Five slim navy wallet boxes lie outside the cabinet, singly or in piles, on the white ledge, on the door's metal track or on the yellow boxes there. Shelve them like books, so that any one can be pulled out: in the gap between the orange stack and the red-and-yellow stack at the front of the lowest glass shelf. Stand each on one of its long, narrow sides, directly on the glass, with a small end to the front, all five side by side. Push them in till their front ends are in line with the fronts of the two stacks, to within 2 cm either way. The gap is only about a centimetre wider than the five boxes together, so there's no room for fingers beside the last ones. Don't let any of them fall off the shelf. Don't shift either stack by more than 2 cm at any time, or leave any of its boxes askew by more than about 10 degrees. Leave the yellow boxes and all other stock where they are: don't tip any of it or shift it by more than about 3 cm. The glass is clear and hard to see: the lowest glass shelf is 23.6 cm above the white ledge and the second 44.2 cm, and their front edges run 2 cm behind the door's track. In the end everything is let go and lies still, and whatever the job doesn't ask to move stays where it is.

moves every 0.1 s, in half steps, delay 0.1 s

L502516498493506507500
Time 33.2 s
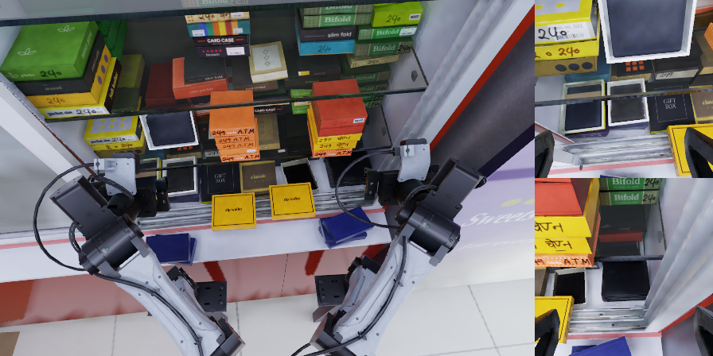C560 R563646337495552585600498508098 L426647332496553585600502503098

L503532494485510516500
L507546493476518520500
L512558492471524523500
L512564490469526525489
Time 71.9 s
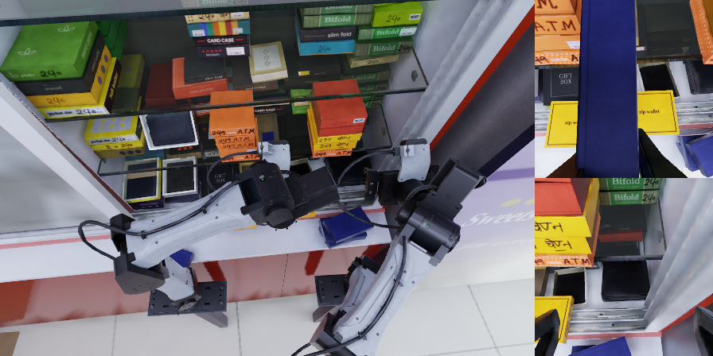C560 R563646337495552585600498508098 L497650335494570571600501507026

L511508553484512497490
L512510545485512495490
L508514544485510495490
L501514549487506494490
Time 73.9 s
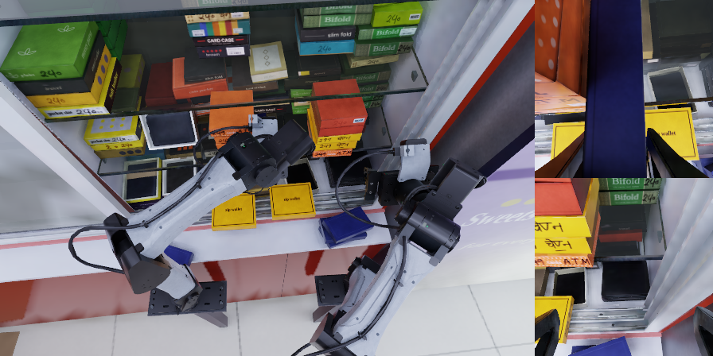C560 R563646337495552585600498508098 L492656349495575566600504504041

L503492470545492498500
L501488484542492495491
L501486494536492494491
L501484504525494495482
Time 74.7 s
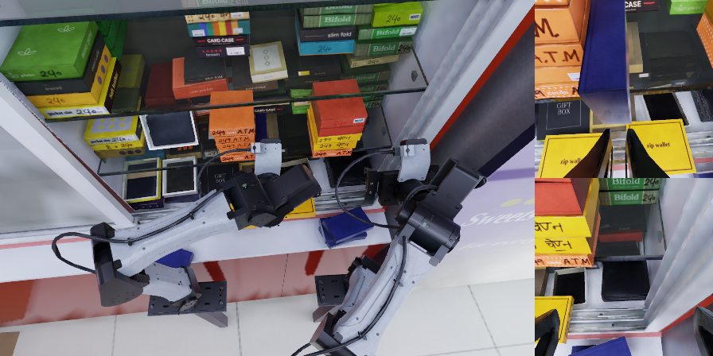C560 R563646337495552585600498508098 L495655343497557582600500504010

L501500541
L502504531
L507508526
L508510524
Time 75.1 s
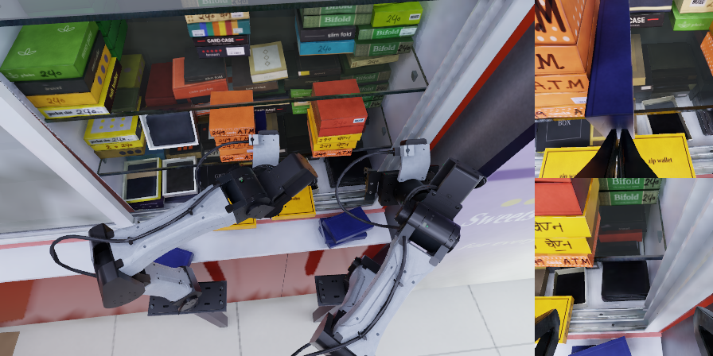C560 R563646337495552585600498508098 L493653348496554584600500505005

L508512524
L508516524
L509518516
L509518516
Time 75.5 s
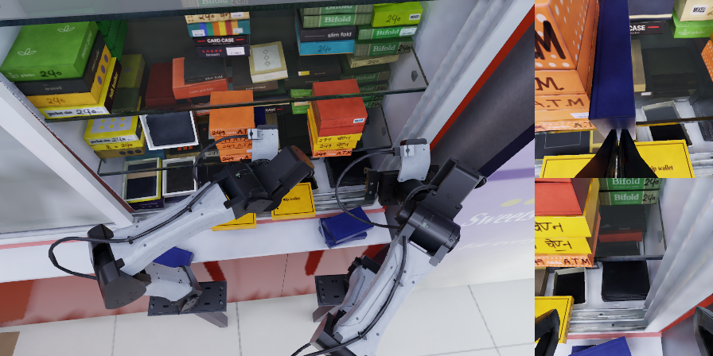C560 R563646337495552585600498508098 L493652352496554584600499505005

L507520518495502505500
L505522519495500505500
L505522515495500505500
L508518510
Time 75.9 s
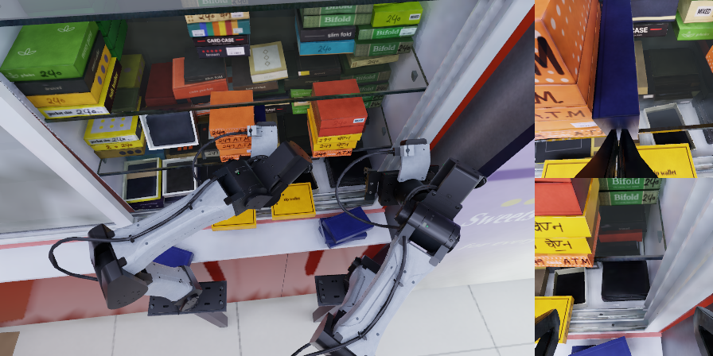C560 R563646337495552585600498508098 L492653354495554584600500505005

L511516506
L511514506
L511514506
L509512506
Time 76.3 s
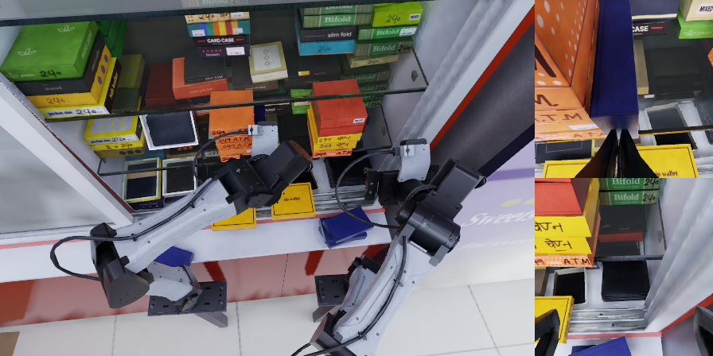C560 R563646337495552585600498508098 L492653354495555584600501505005

L504506503
hold
hold
hold
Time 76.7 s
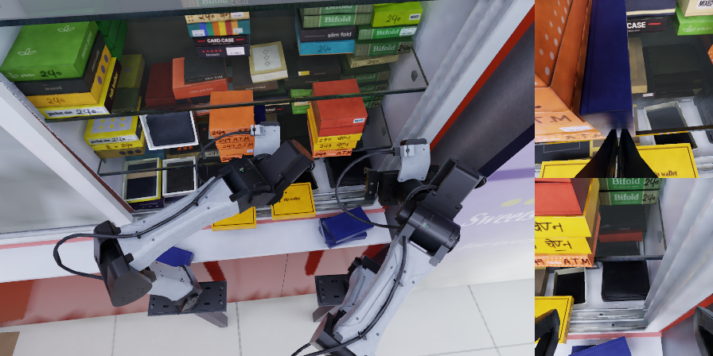C560 R563646337495552585600498508098 L494655355495556583600502505005

L495504483500498502500
L492506468499496504500
L476520445487498494500
L458532429476498485500
L454526439479496484500
L443522443477492480500
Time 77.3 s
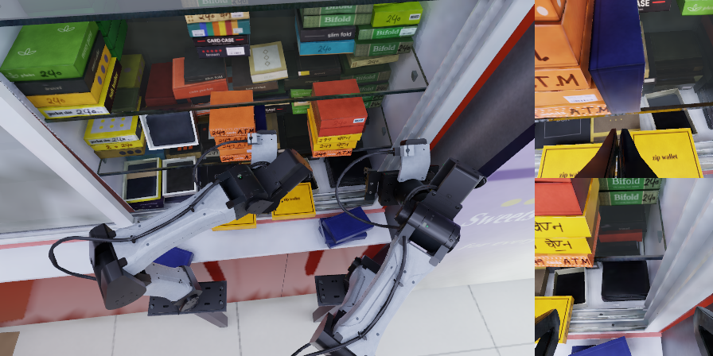C560 R563646337495552585600498508098 L492658350496559580600500504005

L436528448473488479500
L430536449471486480500
L422538451471482482540
L420540451472480485540
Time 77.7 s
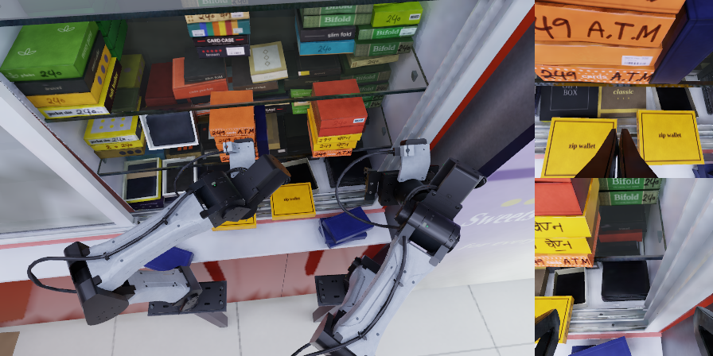C560 R563646337495552585600498508098 L482661343500568573599489510014

L415546452472478487540
L415546452472476489540
L415546452474474489540
L417548452473474491526
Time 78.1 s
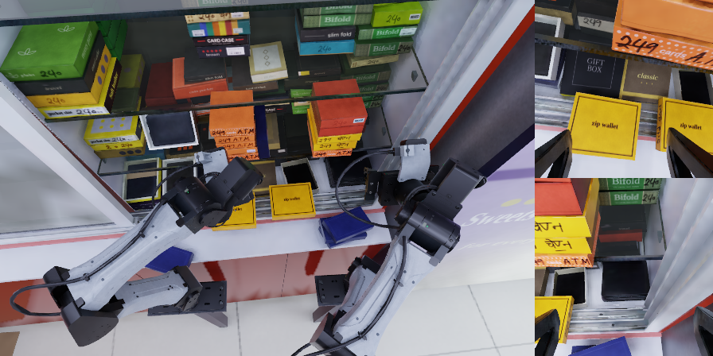C560 R563646337495552585600498508098 L470667338497576565596483524079

L418550450473472493511
L420552449475472493500
L422552447474474495500
L425554445476472496500
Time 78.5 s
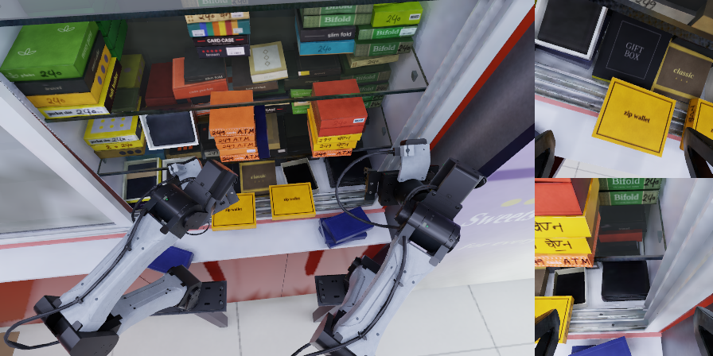C560 R563646337495552585600498508098 L456673333491583556590482541097

L427552446476472498500
L434550447476474500500
L435552445476474500500
L437554444476474500500
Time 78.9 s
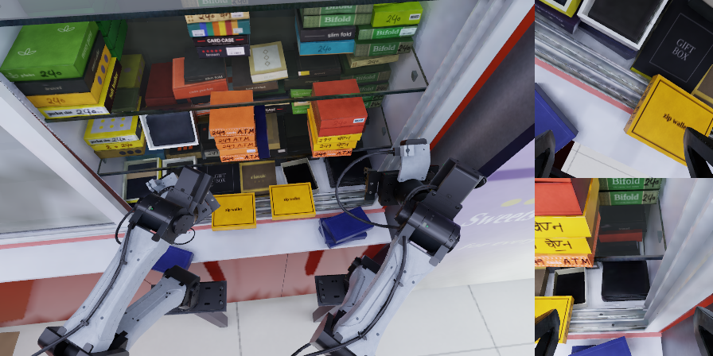C560 R563646337495552585600498508098 L444681327484588546580484558097

L445552447478478500500
L449552448478478500500
L448554450478476500500
L457546456480480498500
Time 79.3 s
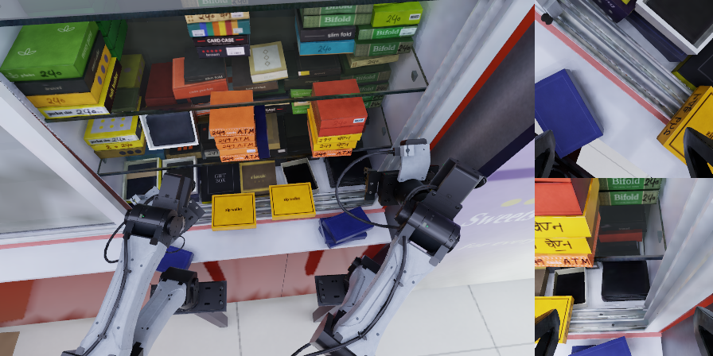C560 R563646337495552585600498508098 L434688321477591534568490572097

L459548458480476496500
L458552462483474495500
L469544470485480495500
L472542477487482494500
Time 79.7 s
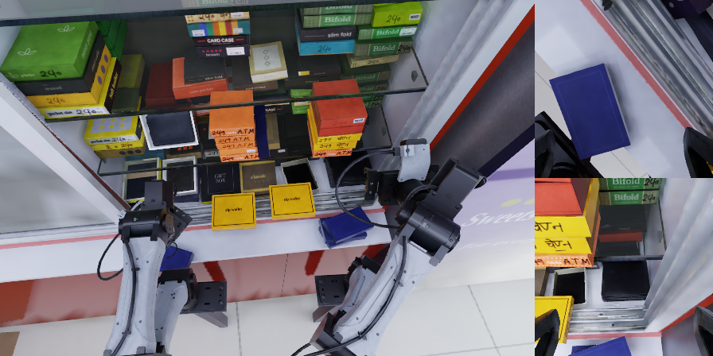C560 R563646337495552585600498508098 L426697314474594520554497584097

L476538485489484492500
L474542485490480490500
L486530489493488493500
L491524492496490491500
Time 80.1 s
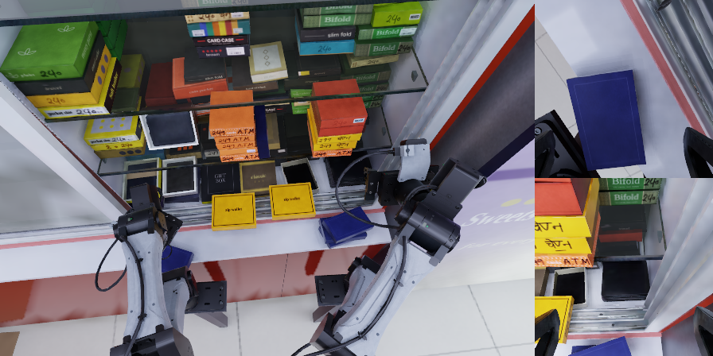C560 R563646337495552585600498508098 L421702312475596512543500590097

L494522491496490489500
L494524487494488489500
L498522487494492489500
L500520490496494491500
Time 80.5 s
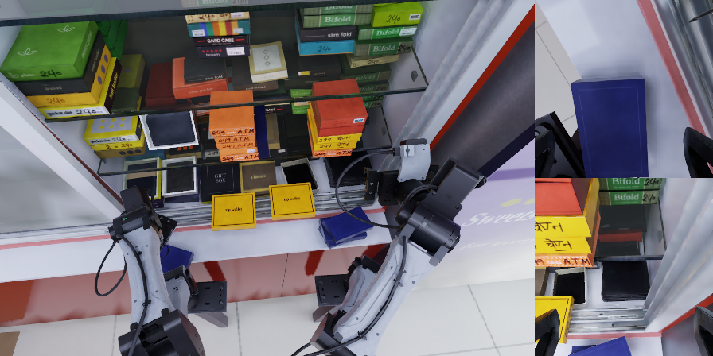C560 R563646337495552585600498508098 L418706311478597508535500594097

L498518489496492491500
L500518488494492491500
L502514488496494491500
L504512491495496493500
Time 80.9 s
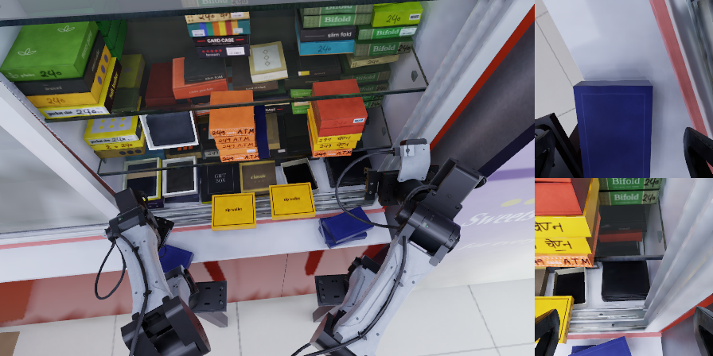C560 R563646337495552585600498508098 L417708310480598506531500595097

L506508491497498493500
L508506491
L508506491
L510506490
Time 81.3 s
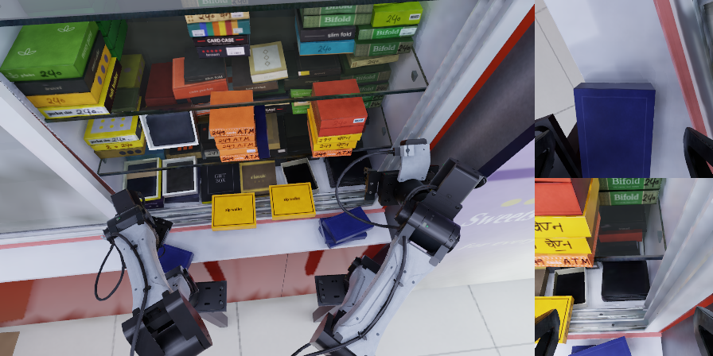C560 R563646337495552585600498508098 L416709310482598506529500596097

L510504490
L510504490
L508502491
L505502495
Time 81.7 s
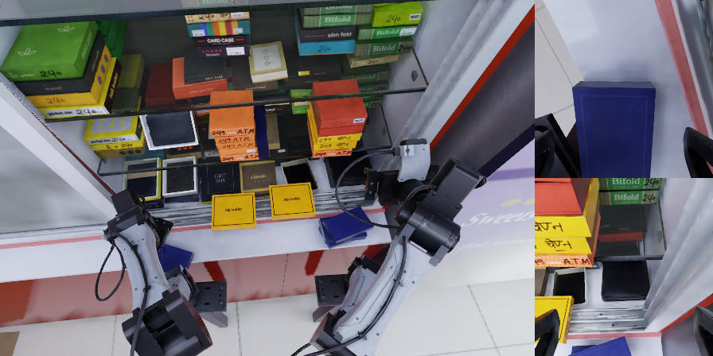C560 R563646337495552585600498508098 L416709310483598506529499596097

L505502495
L503500496
hold
hold
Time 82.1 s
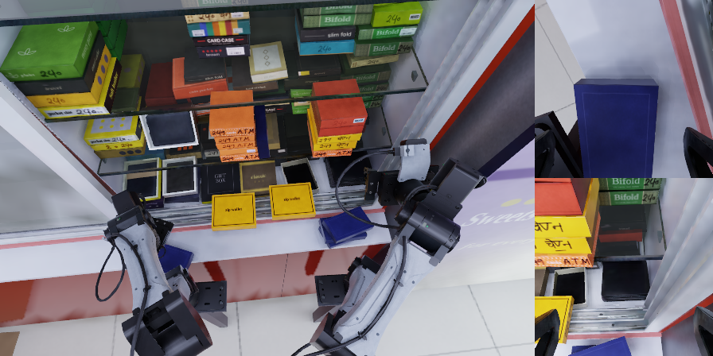C560 R563646337495552585600498508098 L417710309484599505529500596097

hold
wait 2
L495520505504502503500
L492542513505502505500
L492560509
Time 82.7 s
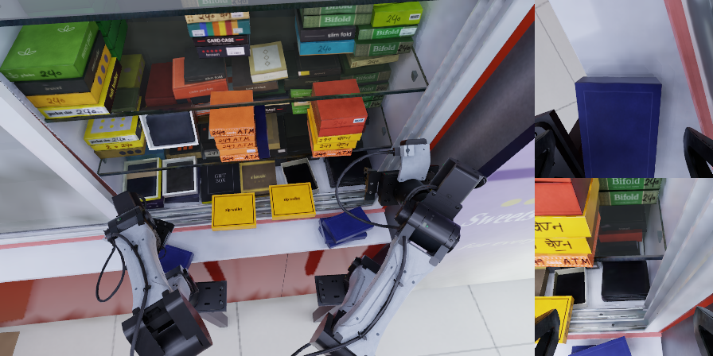C560 R563646337495552585600498508098 L417710309484599504529501596097

L492560513505502505500
L489544514505500505500
L489530516505502505500
L487512518507500505492
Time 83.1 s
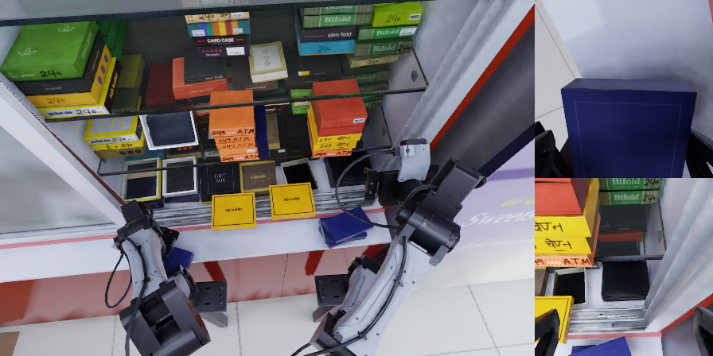C560 R563646337495552585600498508098 L418721307486599501529503596097

L487504516507500505492
L490500512505500505484
L492500511504502503484
L495500507504502503484
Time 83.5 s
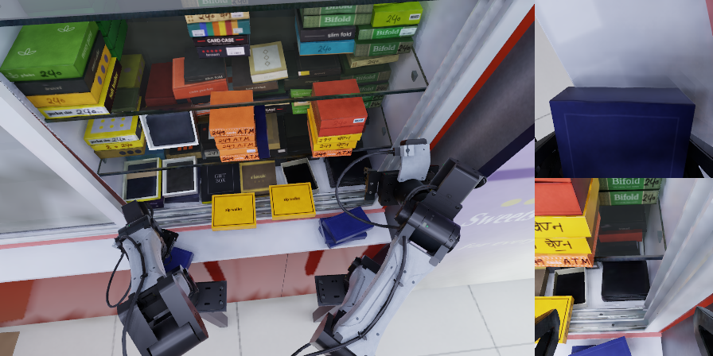C560 R563646337495552585600498508098 L418722308485599503529502596081

L495500507502502502484
L495500505502500502484
L495500503500500502484
L495488503502500502484
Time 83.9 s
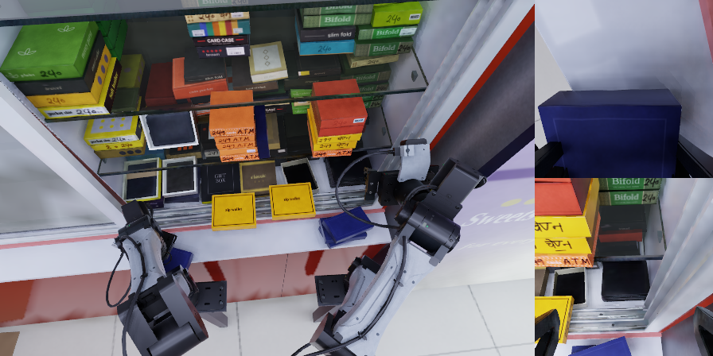C560 R563646337495552585600498508098 L418722309485599503530501596069

L498478502500500502492
L498474502500490502492
L499472506502480502492
L501476506502466502490
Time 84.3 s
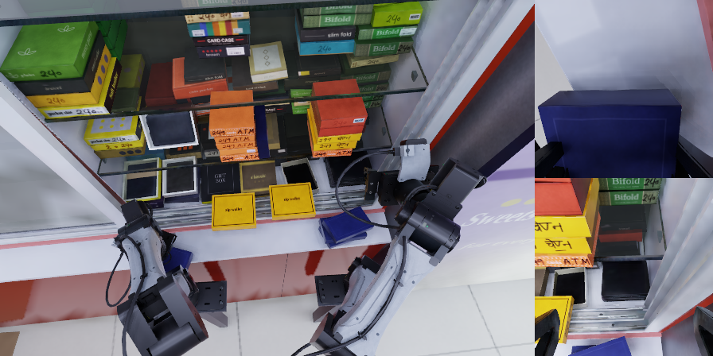C560 R563646337495552585600498508098 L417721309485599503528501596068

L505480505502458502490
L508484503500452502490
L508486501500448502490
L508486501500446502490
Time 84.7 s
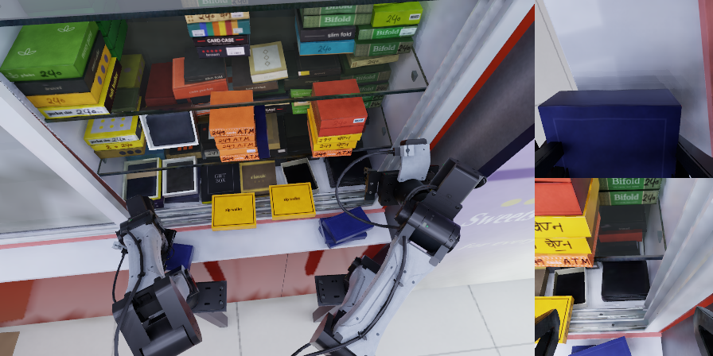C560 R563646337495552585600498508098 L419720310484599502513501599068

L508486503499444504490
L507486505501444504490
L507486505501444504490
L504492503501452504490
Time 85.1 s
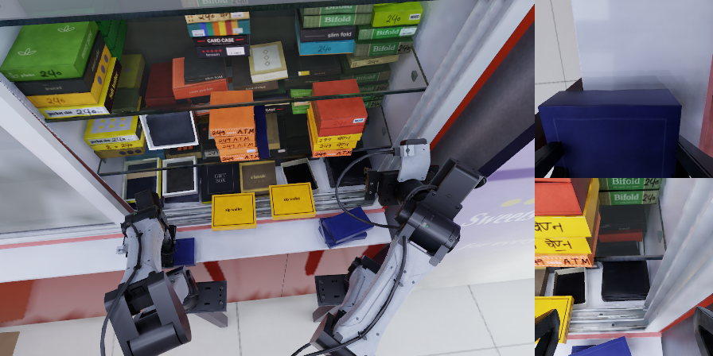C560 R563646337495552585600498508098 L421720311484599498491500600068

L502496502500462502490
L500502498498474502490
L498506500499484504490
L498506500499490504490
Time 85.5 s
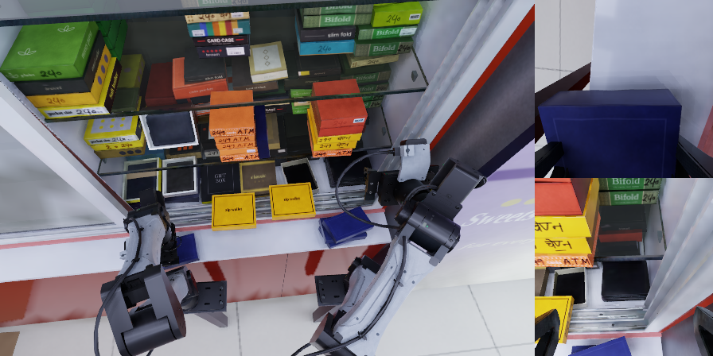C560 R563646337495552585600498508098 L422721311485599495475501597068

L498506498497492504490
L499504494496494501490
L499502492496496501490
L499502492496496501518
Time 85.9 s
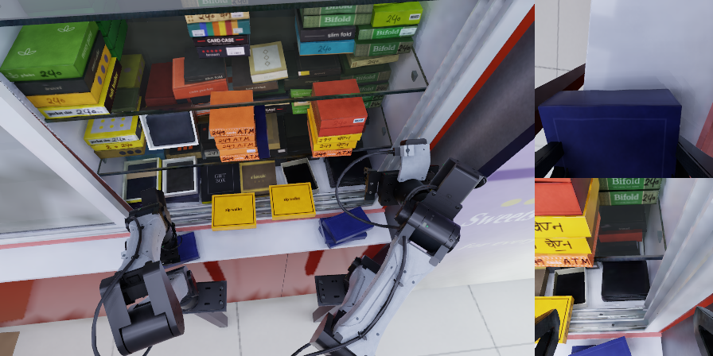C560 R563646337495552585600498508098 L422722312485599496473500596068

L499502492496496501518
L499502492496496501514
L499500492
L503486486494498501500
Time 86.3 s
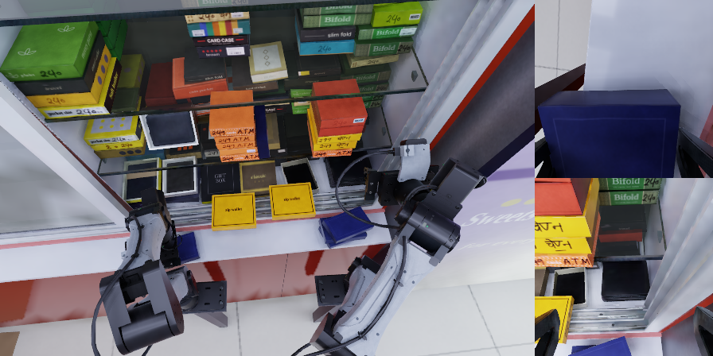C560 R563646337495552585600498508098 L422722312484599495472500596085

L503474482492500499500
L505454485492500499500
L501436496
L505420505512504490500
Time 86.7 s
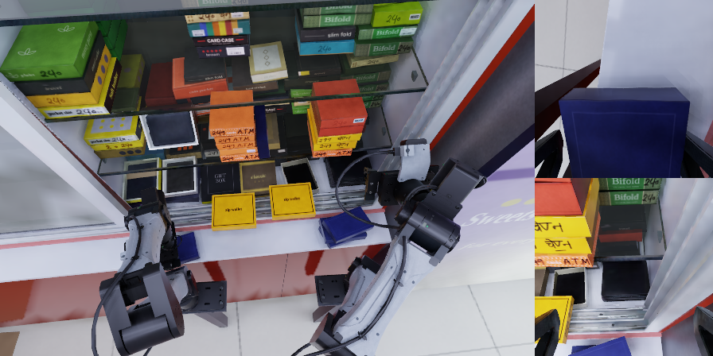C560 R563646337495552585600498508098 L422719311485599492472503596085

L511414504522508480500
L516418499532508471500
L521424496533508465500
L523448494526510458500
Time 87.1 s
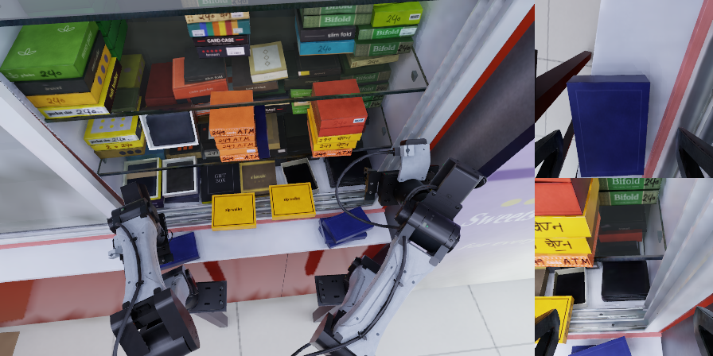C560 R563646337495552585600498508098 L421707312489599506469491595085

L523466498520514455500
L515492505513518452500
L510508510509522453500
L507506516508520465500
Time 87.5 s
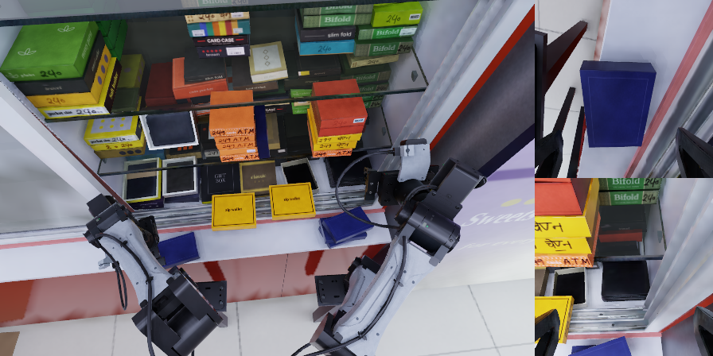C560 R563646337495552585600498508098 L421703310506599512465491593085

L501504516511518474500
L495498517511514482500
L491500515509510483500
L492502513509508485500
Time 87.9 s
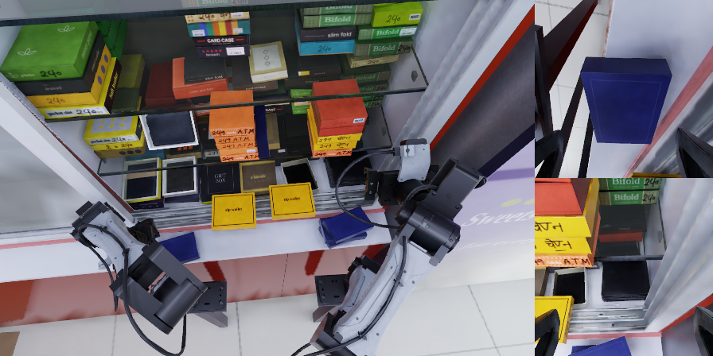C560 R563646337495552585600498508098 L421707309524597508469500595085

L490500512510506488500
L487500514510504488500
L485502514508504487500
L487498516510504492500
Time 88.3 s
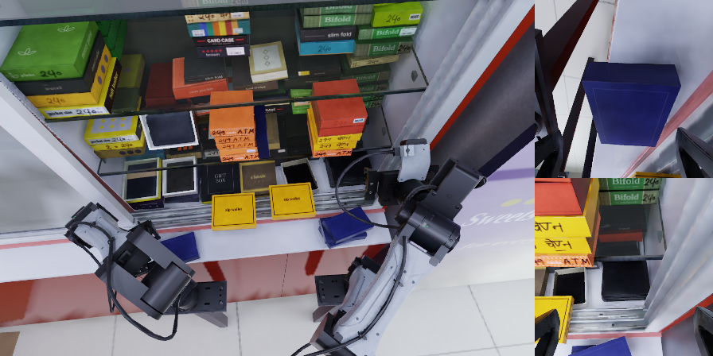C560 R563646337495552585600498508098 L421710309534594506471505596085

L491494517511502496500
L493490517512502500500
L493488515510500500500
L493488515510500500500
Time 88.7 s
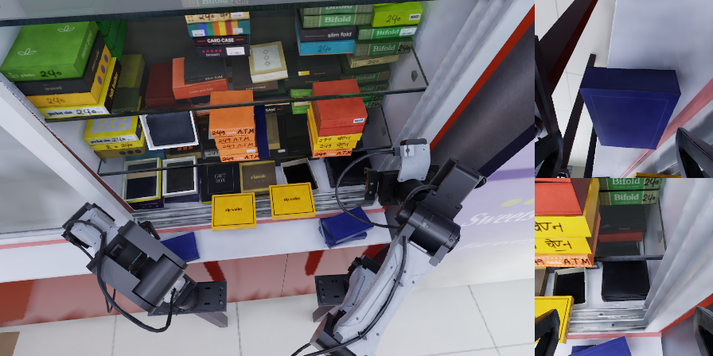C560 R563646337495552585600498508098 L420711309536593505472505596085

L496488513510500500500
L496490511508500499500
L499494506
L501496504
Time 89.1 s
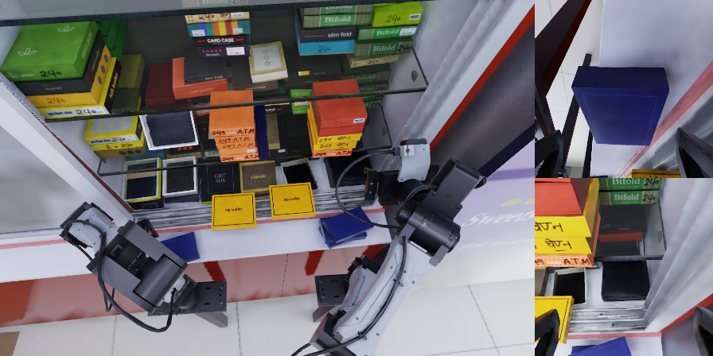C560 R563646337495552585600498508098 L419710310536593508472502596085

hold
hold
hold
hold
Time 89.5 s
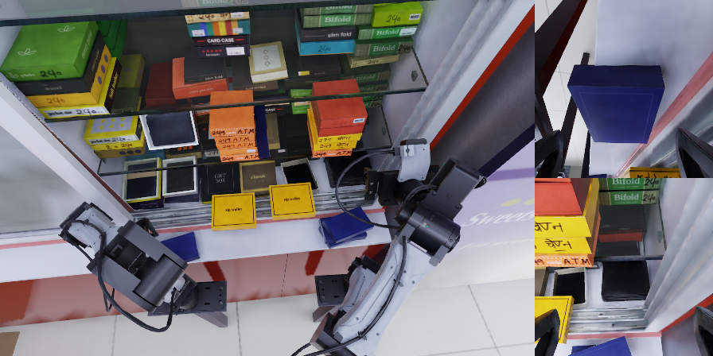C560 R563646337495552585600498508098 L419710311536593510472501596085

L496520501502500502512
L491544504503500505512
L495564503501500504507
L502576498498500500500
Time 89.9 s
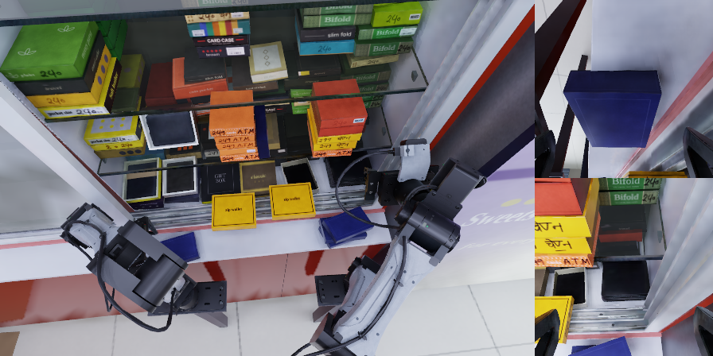C560 R563646337495552585600498508098 L419712311535593510472500596096

L502562498
L500548500498500500500
L498530500500500500492
L500520498498500500492
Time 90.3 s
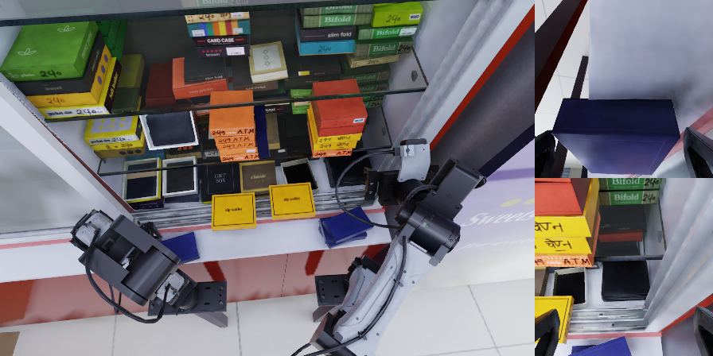C560 R563646337495552585600498508098 L419720311536593510472501596095

L505516497498500500484
L507514495498500498484
L507514493496500497484
L507512493496500497484
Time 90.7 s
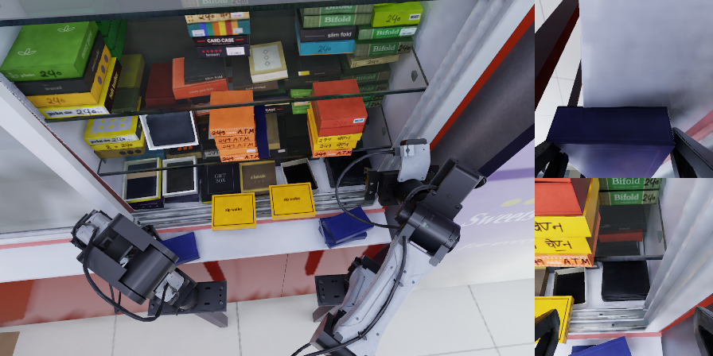C560 R563646337495552585600498508098 L418720311535593510472500596074

L507510495496500497484
L507510495498500498484
L512496492495500495484
L516482489493500493492
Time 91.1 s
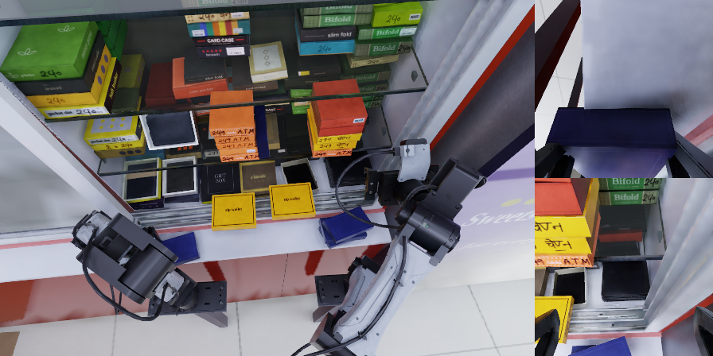C560 R563646337495552585600498508098 L419721311535593510472500596068

L512460488497500495492
L508436489498500498492
L505440493
L501454496
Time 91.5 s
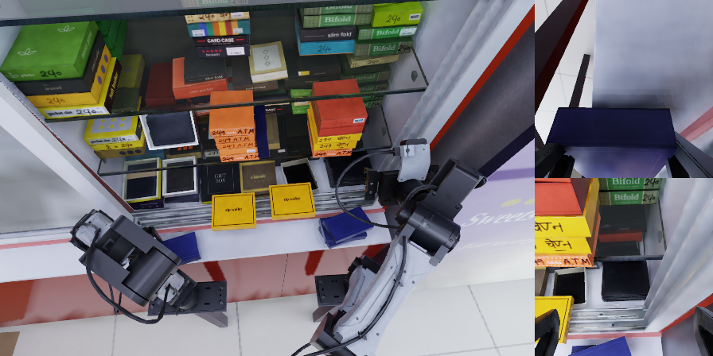C560 R563646337495552585600498508098 L420719310537592509472502596068

L505474493
L508482491
L503484494
L501484496
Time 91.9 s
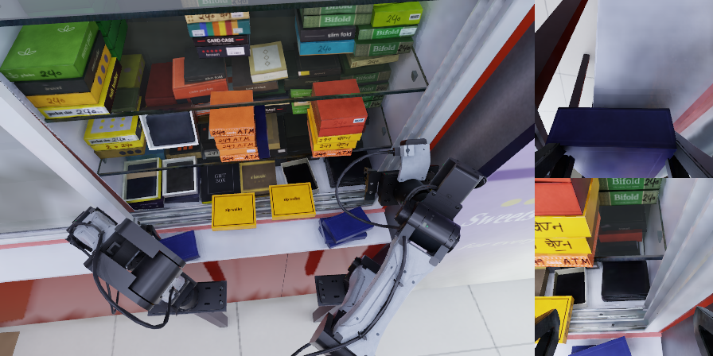C560 R563646337495552585600498508098 L420715310536593509472501596068

L498486498
L496488499
L498494500
hold
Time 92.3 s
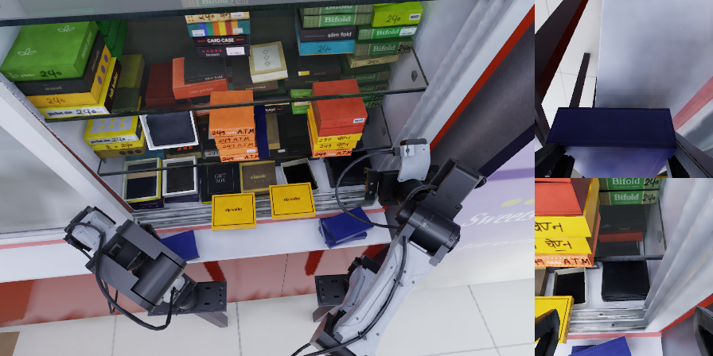C560 R563646337495552585600498508098 L420713310537593509472501596068

hold
hold
hold
L494488501504508511490
L488478500508516522490
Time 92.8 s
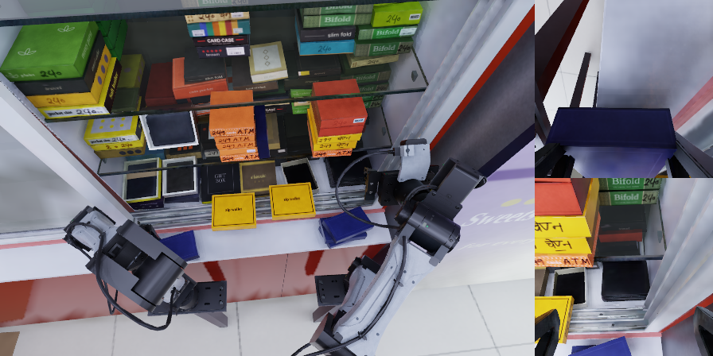C560 R563646337495552585600498508098 L420713310536593509473501596068

L486464501514522533490
L486458501515526537490
L489456504515532539490
L491456506513534539490
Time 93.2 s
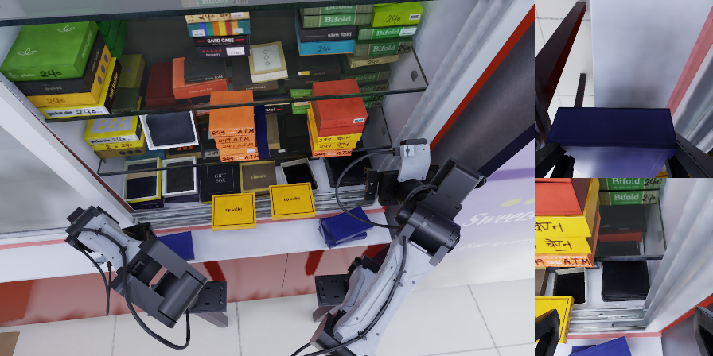C560 R563646337495552585600498508098 L418707310521597514482490598068

L492458509515534539490
L492458511515534539490
L491458515515534539490
L490456519517536540490
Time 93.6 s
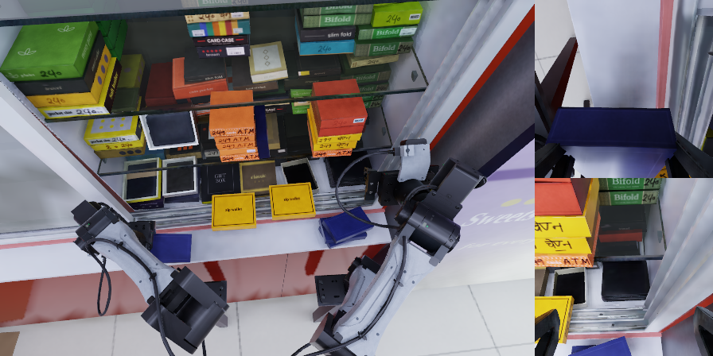C560 R563646337495552585600498508098 L418700310504598520502480598068

L492456523519536540490
L493454527521536540490
L494454531521538540490
L493452535523538541490
